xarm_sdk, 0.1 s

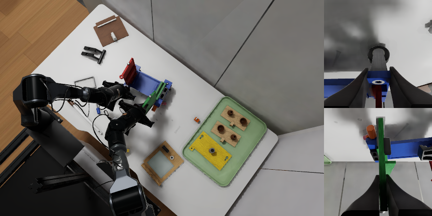R 332 -33 176, 70 5 -72, -7 100 0, 8. L 355 121 60, 49 11 -87, -20 98 1, 30. Camera 204 -239 1191, 16 14 -98, 64 -77 0
right.set_servo_cartesian([331.6, -33.4, 175.5, 179.7, 44.3, -176.4])
right.set_gripper_position(67)
left.set_servo_cartesian([355.2, 121.0, 60.3, 179.5, 30.0, -168.5])
left.set_gripper_position(255)

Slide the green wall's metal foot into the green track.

right.set_servo_cartesian([330.3, -27.0, 176.4, 178.6, 44.1, -177.5])
right.set_gripper_position(0)
left.set_servo_cartesian([354.2, 117.7, 61.5, 179.6, 30.0, -168.6])
left.set_gripper_position(0)
